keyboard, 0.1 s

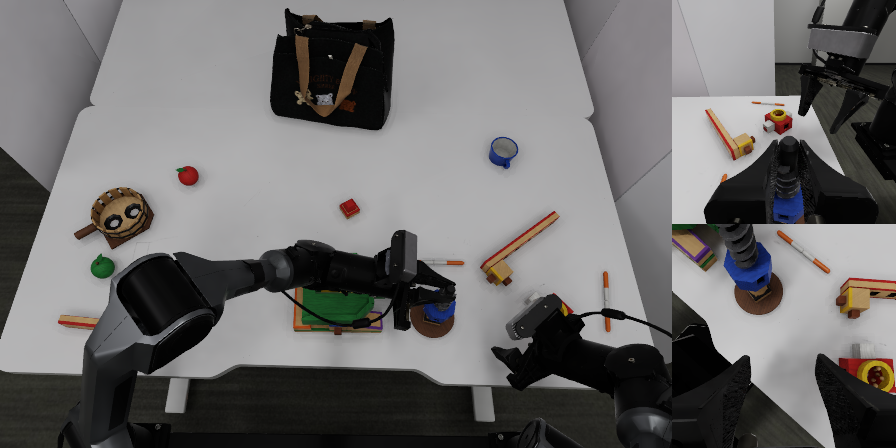R 285 744 163, -31 87 39, 77 -1 63, 59. L 175 702 230, 96 26 -11, -11 -1 -99, 16. Camera 848, 0 90 45, 100 0 0

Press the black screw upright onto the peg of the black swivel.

R> x1 L> f2 x16
